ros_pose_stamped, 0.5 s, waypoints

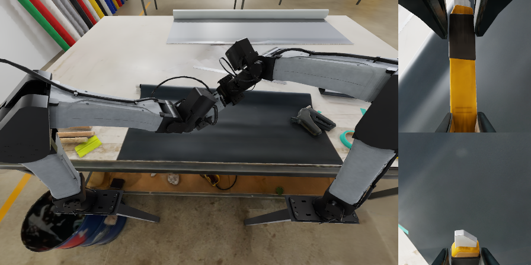R 374 -59 147, 32 45 -83, -59 -59 -55, 23. L 329 2 129, 79 -27 -54, -59 -57 -58, 17. Camera -75 4 557, 56 3 -83, 3 -100 -1
right_pose: {position: {x: 0.3740, y: -0.0587, z: 0.1466}, orientation: {x: -0.889, y: 0.354, z: -0.069, w: 0.283}}
right_gripper: {position: 0.0229}
left_pose: {position: {x: 0.3286, y: 0.0016, z: 0.1291}, orientation: {x: -0.753, y: 0.454, z: -0.466, w: 0.102}}
left_gripper: {position: 0.0172}

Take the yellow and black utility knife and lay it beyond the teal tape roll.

right_pose: {position: {x: 0.3742, y: -0.0585, z: 0.1473}, orientation: {x: -0.888, y: 0.354, z: -0.069, w: 0.286}}
right_gripper: {position: 0.0000}
left_pose: {position: {x: 0.3288, y: 0.0020, z: 0.1290}, orientation: {x: -0.752, y: 0.452, z: -0.469, w: 0.100}}
left_gripper: {position: 0.0498}
